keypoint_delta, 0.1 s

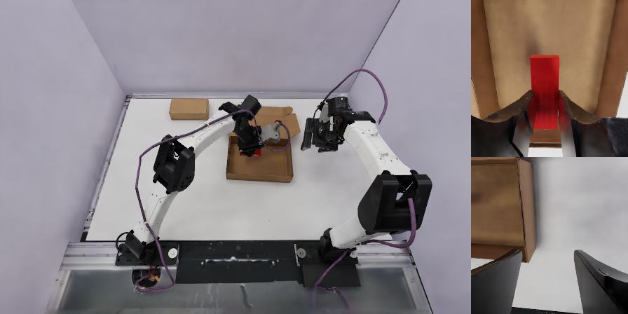R 290 698 458, -9 90 42, 99 14 -8, 59. L 68 769 484, 49 87 -3, -4 -1 -100, 27. Camera 853, 1 86 51, 100 -1 0

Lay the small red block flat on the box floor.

R500500500496499500504501500 L503526502502499531500497476
